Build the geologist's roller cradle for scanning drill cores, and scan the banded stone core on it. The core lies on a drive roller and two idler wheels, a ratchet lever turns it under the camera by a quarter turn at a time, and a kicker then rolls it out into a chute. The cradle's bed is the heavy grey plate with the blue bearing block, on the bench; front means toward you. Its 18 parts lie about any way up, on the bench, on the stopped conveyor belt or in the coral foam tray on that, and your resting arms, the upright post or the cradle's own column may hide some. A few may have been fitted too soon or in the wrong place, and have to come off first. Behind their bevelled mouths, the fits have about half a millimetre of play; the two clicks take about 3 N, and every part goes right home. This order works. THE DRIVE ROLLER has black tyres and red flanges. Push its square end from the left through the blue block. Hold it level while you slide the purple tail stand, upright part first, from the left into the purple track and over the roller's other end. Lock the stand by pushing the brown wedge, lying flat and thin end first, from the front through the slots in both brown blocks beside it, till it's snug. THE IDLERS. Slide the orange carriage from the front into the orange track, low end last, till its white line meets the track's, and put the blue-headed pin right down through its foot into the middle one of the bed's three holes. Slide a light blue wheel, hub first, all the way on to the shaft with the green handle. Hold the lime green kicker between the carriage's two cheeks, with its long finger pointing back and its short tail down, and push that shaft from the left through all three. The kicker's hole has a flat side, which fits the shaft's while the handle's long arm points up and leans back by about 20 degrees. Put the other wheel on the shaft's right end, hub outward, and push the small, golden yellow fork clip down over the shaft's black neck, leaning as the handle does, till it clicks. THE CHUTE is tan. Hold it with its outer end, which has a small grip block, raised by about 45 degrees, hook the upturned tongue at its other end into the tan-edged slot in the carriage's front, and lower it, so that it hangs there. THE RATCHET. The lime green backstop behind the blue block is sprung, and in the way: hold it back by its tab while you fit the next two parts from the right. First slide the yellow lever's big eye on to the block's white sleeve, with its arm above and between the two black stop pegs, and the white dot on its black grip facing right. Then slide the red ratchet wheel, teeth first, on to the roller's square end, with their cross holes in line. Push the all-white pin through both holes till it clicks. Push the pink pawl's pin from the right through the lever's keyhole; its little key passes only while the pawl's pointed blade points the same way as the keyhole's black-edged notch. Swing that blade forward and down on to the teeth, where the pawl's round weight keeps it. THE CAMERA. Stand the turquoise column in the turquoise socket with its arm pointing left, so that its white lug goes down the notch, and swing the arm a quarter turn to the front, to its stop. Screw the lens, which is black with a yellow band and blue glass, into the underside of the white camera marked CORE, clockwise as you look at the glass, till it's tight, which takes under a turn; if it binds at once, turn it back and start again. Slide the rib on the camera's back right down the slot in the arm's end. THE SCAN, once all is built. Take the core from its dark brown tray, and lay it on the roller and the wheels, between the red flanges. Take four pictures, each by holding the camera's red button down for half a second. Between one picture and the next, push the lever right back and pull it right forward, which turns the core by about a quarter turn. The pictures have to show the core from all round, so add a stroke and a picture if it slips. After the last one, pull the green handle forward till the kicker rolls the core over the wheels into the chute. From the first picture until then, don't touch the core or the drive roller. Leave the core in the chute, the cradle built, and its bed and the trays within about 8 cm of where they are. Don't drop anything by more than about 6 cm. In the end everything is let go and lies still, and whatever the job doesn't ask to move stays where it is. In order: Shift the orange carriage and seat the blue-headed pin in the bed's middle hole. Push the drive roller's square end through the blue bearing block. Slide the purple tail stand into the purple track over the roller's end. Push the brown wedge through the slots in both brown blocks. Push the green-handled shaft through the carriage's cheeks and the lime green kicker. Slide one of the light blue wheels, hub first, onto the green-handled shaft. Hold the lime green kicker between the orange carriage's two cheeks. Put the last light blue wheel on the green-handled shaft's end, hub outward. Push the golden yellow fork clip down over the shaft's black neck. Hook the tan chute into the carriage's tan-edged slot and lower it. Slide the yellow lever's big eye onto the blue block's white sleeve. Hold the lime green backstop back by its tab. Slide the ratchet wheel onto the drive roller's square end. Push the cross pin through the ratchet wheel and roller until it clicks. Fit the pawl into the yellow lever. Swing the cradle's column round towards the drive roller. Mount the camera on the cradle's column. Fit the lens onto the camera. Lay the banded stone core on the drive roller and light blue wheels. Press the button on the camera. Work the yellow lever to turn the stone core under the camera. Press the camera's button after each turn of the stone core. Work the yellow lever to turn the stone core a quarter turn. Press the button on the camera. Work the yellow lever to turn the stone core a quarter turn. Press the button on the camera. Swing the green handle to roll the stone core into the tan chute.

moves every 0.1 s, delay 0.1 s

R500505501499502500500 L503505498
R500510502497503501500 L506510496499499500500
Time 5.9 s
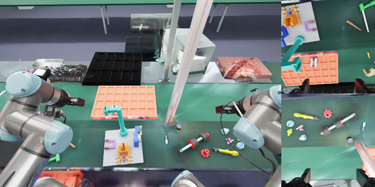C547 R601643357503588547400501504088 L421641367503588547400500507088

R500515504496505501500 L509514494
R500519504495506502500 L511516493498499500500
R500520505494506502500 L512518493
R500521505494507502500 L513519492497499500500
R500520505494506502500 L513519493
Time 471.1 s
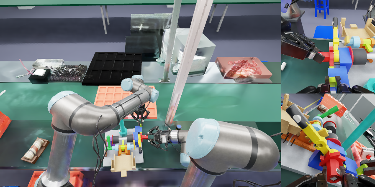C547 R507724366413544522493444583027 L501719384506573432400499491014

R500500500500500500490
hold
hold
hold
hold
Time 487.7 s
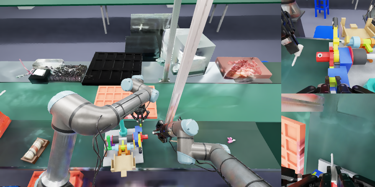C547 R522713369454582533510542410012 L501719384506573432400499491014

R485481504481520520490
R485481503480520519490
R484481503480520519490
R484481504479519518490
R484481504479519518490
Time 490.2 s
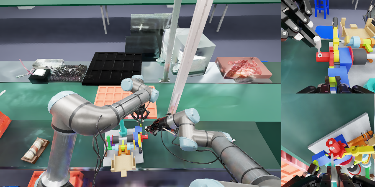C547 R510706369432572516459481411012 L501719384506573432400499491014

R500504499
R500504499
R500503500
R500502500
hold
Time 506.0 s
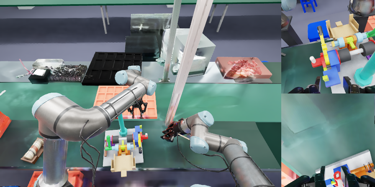C547 R537714363445583513465492407034 L495702387505582443402517514048

R525503500502497494500 L496491499504507495500
R525503500502496493500 L496491499504507495500
R526503500502496493500 L496491499505507495500
R526503500502496493500 L495490499505507495500
R527504500502496493500 L495490499505507496500
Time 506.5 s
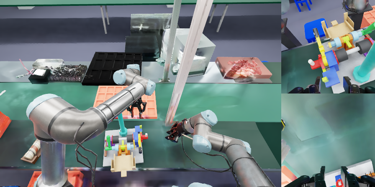C547 R544715363450586513469496405034 L494699387506584446405520522048

R527504500502496493500 L495490498505508496500
R525503500502497494500 L496491498504507496500
R525503500502497494500 L496491498504508496500
R525503500502497494500 L496491499504507496500
R526503500502496494500 L496490499504508496500
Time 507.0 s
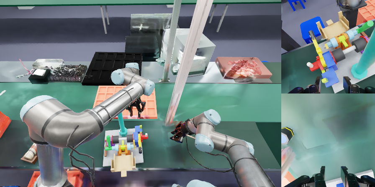C547 R550716363455588513472500404034 L492697387505586450407522529048

R526503500502496493500 L496490499505508496500
R527503500502496493500 L496490499505508495500
R527503500501496493500 L496490499505508495500
R525503500501497493500 L496491499504507496500
R525503500501497494500 L496491498504507496500
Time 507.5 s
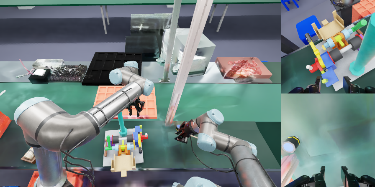C547 R559717363460591513476503403034 L491693386505589454411525539048

R525504500501496494500 L496491498504508496500
R526504500501496494500 L496491498504508496500
R527504500501496493500 L496490499505508496500
R527504500501496493500 L496490499505508496500
R527504500501496493500 L496490499505508496500
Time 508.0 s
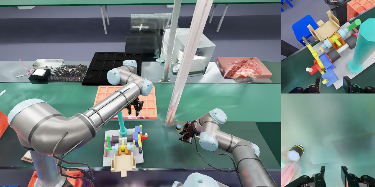C547 R566718363466593512481506402034 L489690386505591458415526547048

R526503500501496494500 L496491499504508497500
R526503500501496494500 L496491499504508497500
R526503500501496494500 L496491498504508497500
R526504500501496493500 L496491498504508497500
R526504500501496493500 L495490498505508497500
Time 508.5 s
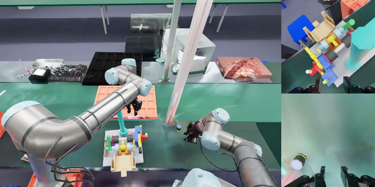C547 R572719363470595512485508401034 L488688385504592461420526554048

R527504500501496493500 L495490499505508497500
R527504500501496493500 L495490499505508497500
R525503500501496494500 L496491499504508497500
R525503500501496494500 L496491499504508497500
R526503500501496494500 L496491499504508497500
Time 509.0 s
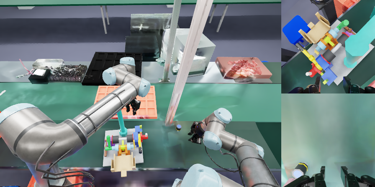C547 R580721363477597512490510401034 L486684385504594466426526562048

R526503499500496494500 L496490499504508497500
R527503499500496493500 L496490499504508497500
R527504499500496493500 L496490498504509497500
R527504500500496493500 L496490498505509497500
R526503500500496494500 L496491498504508497500
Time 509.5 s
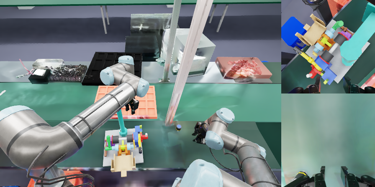C547 R588722363483598511496511401034 L485681384504595469432525569048

R526503500500496494500 L496491499505508498500
R526503500500496494500 L496491499504508498500
R526503500500496494500 L496491499504508498500
R526504500500496493500 L496490499504509498500
R527504499500496493500 L496490499505509498500
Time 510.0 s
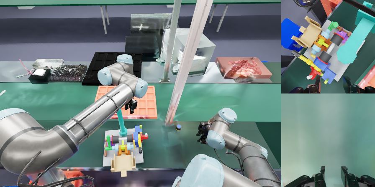C547 R595723363488599511501511401034 L484678384503596473439523576048

R527504499500496493500 L496490499505509498500
R526503499500496494500 L496491499504508498500
R525504499500496494500 L496491499504508498500
R525504499500496494500 L496491498504508498500
R526504499500496494500 L496491498504509498500
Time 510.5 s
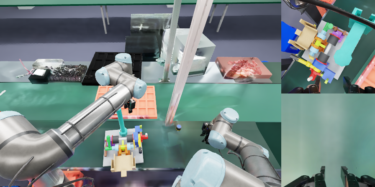C547 R601724364493599511505511401034 L482676384503597477445521581048

R526504499500496494500 L496490498505509498500
R526504499500496494500 L496490499505509498500
R526504499499496493500 L495490499505509498500
R525504498499496494500 L496491499504508498500
R525504498499496494500 L496491499504508498500
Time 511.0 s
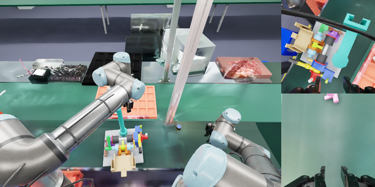C547 R609725364500599511511511401034 L481672383503598482454517587048

R526504499499496494500 L496491499504508499500
R526504499499496494500 L496491499504509499500
R527503499499496493500 L496490499504509499500
R527503499499496493500 L496490499504509499500
R527503499499496493500 L496490499504509499500
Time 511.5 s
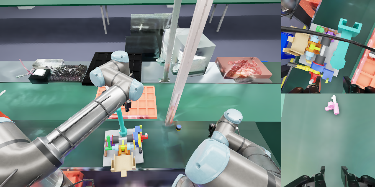C547 R617727363506599510516509402034 L479670383502599486462514591048

R526503499500496494500 L496491499504508499500
R526503499499496494500 L496491499504508499500
R526503499499496494500 L496491498504508499500
R526504499499496494500 L496491498505509499500
R526503499499496494500 L496490498505509499500
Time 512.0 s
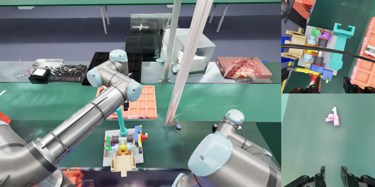C547 R623728363511599510520507402034 L478667382502599490469510594048

R526503500499496494500 L496490499505509499500
R526503499499496494500 L496491499504509499500
R525503500499496494500 L496491499504508499500
R520502499499497495500 L497493499503507500500
R519502500499497495500 L497494499503506500500
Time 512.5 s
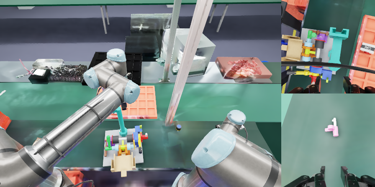C547 R630729363516598509525505403034 L477664382502600494477506597048

R517502499499497496500 L498494499503505500500
R517502500499497496500 L498495499502505500500
R516502499499498496500 L498495499502505500500
R515501500499498496500 L498495500502505500500
R514501499499498497500 L498496500502505500500
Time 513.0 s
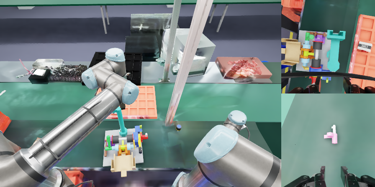C547 R635730363520598509528503404034 L476662382502600497482504598048

R513501500500498497500 L498496500502504500500
R512501500500499497500 L498497499502504500500
R511501500 L499497499502503500500
R510501499500499498500 L499497499502503500500
R509501499 L499497500501503500500
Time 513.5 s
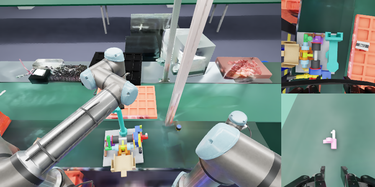C547 R638730364522597509530502405034 L475661382501600499486501599048

R508501499499499498500 L500498500
R507501499 L500498500
R507501499 L500498500501502500500
R507500500 L500498500
R507500500500499498500 L500498500
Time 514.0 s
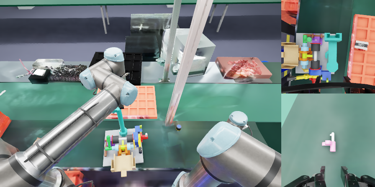C547 R640730363523597509531501405034 L475660381501600499488501599048

R507500500 L500498500501502500500
R506500500
R506500499 L499499500
R506501499499499499500 L499499500501502500500
R506501499 L499499499
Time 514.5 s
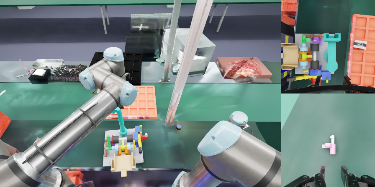C547 R641730364525597509532501405034 L475660382501600500490500600048

R506501499 L499499499
R506500500500500498500 L499499499
R505500500 L499499500500501500500
R504500500
R503500499
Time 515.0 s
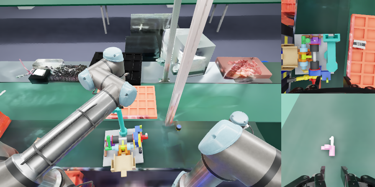C547 R642730364526596509532500405034 L475659381501600501492499600048

R502501499
hold
hold
hold
hold
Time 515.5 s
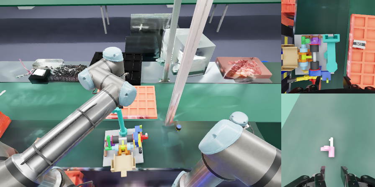C547 R643731364526596509532500405034 L474659381501600501492499600048

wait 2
R504503502
R508507503
R509508503500501501500
R512509505
R513509505
R513510505500501500500
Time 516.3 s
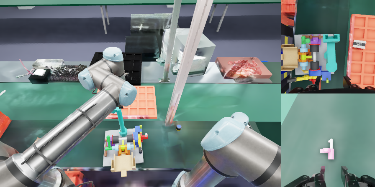C547 R645733364526596509531500405034 L474659381501600501492499600048

R510507504
R510507504500501500500
R509507504
R509507503
R509507503500501500500
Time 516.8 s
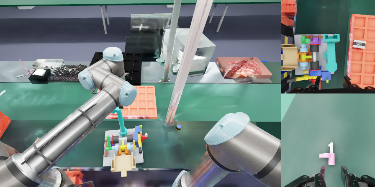C547 R648736365526596508530500405034 L474659381501600501492499600048

R508507503
R507507503
R506507503
R505507502
R504506502
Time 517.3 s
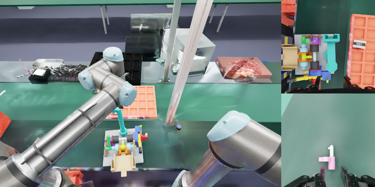C547 R650738366525596508530500405034 L474659381501600501492499600048

R503505502
R503505502
R502504502
R502504501
R502504501
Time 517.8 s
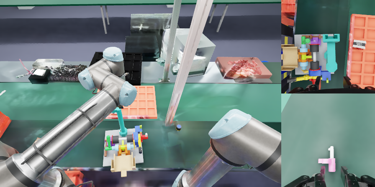C547 R651740366526596508530500405034 L474659381501600501492499600048

R502504501
R502503501
R501503501
R501503501
R501503501
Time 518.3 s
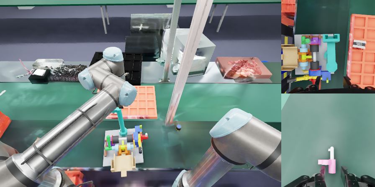C547 R651741366526596508530500405034 L474659381501600501492499600048

R501503501
R501504501
R501504501
R501504501
R501503501
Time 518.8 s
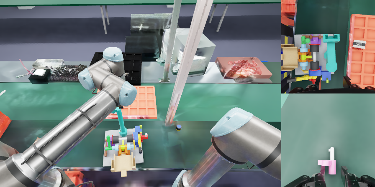C547 R651742366526596508530500405034 L474659381501600501492499600048

hold
R500501500500501500466
R500500500500501500466
R500500500500501500466
hold
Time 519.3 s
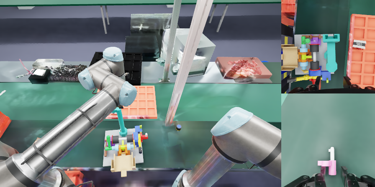C547 R652742366526596508529500404020 L474659381501600501492499600048

R500500500500500500481
R500500500500500500486
R500500501500499500486
R500500501500499500486
hold
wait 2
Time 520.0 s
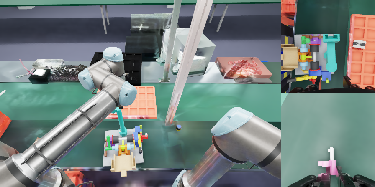C547 R652742367526596508529500404015 L474659381501600501492499600048

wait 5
R499494499
R497488499499499500490
R496482499499498501490
R495478500
R496480500
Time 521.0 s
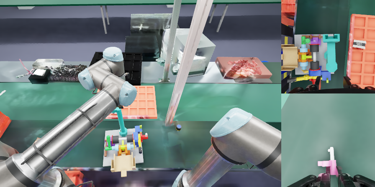C547 R651739366525597507531499405015 L474659381501600501492499600048

R492484500499494501490
R487487499498491501490
R482490499498488501490
R479492498497486501490
R481494498497488501490
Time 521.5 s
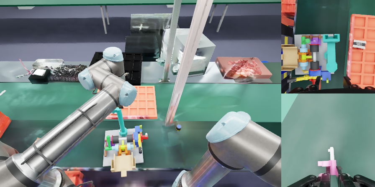C547 R647735366523597508539498408015 L474659381501600501492499600048

R480495498497488501490
R479495498497487501490
R477495498497486502490
R476495498497485502490
R480496498498488502490
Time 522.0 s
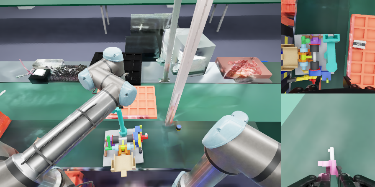C547 R641734366521597508552496415015 L474659381501600501492499600048

R480496498498488501490
R479496498498487501490
R478495498498486501490
R476495498497485501490
R480496498498488501490
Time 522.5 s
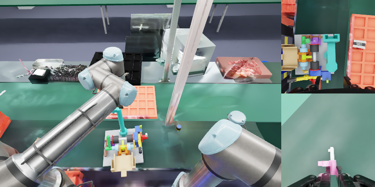C547 R635733365519598509562495422015 L474659381501600501492499600048

R480496498498488501490
R479496498498487502490
R478495498498486502490
R476495498498485502490
R480496498498488501490
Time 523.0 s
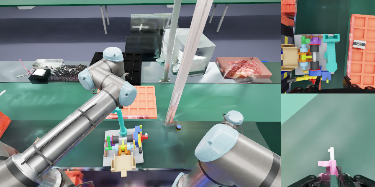C547 R628732364516598509573494432015 L474659381501600501492499600048

R480496498498487501490
R479496498498487501490
R478495498498486501490
R476495498498485502490
R480496498498488501490
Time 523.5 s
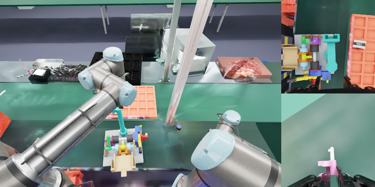C547 R622730364514599509581494442015 L474659381501600501492499600048

R479496498498487501490
R479496498499487501490
R478495498499486502490
R476495498499485502490
R480496498499488501490
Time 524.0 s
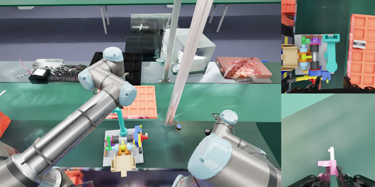C547 R616729363511599509589494454015 L474659381501600501492499600048

R480496498499487501490
R479496498499487501490
R478496498499486501490
R476495497499485502490
R480496498499487501490
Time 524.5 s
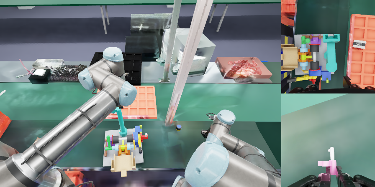C547 R610728363509599510594495467015 L474659381501600501492499600048

R480496498499487501490
R479496498499487501490
R478496498499486501490
R476495498499485501490
R480496498499488501490
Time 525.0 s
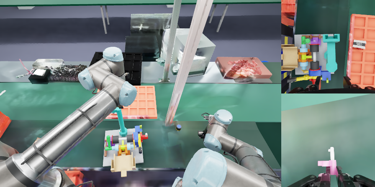C547 R603727362506599510598496482015 L474659381501600501492499600048

R480496498499487501490
R479496498499487501490
R478496497500486502490
R476495497500485502490
R480496498500487501490
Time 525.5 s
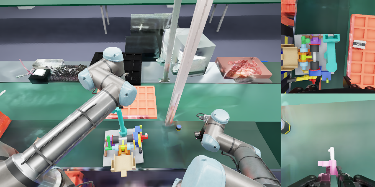C547 R597725362504599510600497495015 L474659381501600501492499600048

R480496498500487501490
R479496498500487501490
R478496498500486501490
R476496498500485501490
R480496498500487501490
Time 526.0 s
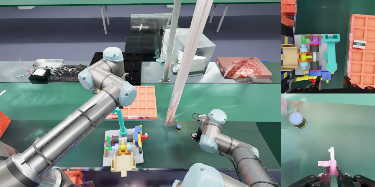C547 R591724361501599510600498509015 L474659381501600501492499600048

R480496498500487501490
R479496497500487501490
R478496497500486501490
R477495497500485501490
R480496498500488501490
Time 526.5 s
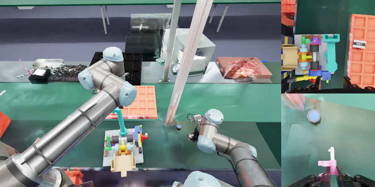C547 R585723360499599510597499523015 L474659381501600501492499600048

R480496498500487501490
R480496498501487501490
R478495499501486501490
R477495499501485501490
R480496499501488501490
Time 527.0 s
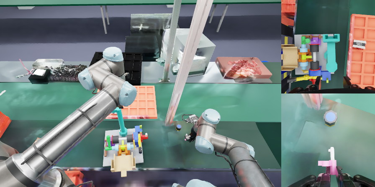C547 R578722360496599510593500536015 L474659381501600501492499600048

R480496499501487501490
R480495499501487501490
R479495499501486501490
R477494498501485501490
R481495499501487501490
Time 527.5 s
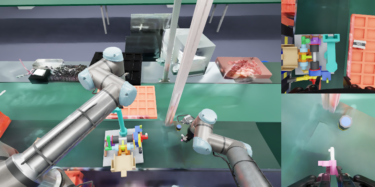C547 R572721359493599510587501549015 L474659381501600501492499600048

R480495499501487501490
R480495499502487501490
R478495499502486501490
R477494498502485501490
R481495498502488501490
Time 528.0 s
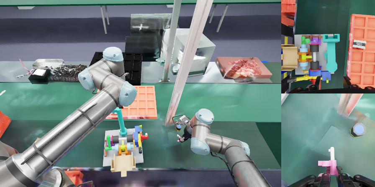C547 R566719358491599510579501561015 L474659381501600501492499600048

R480495499502487501490
R480495499502487501490
R478495499502486501490
R477495499502485501490
R481495499502488501490
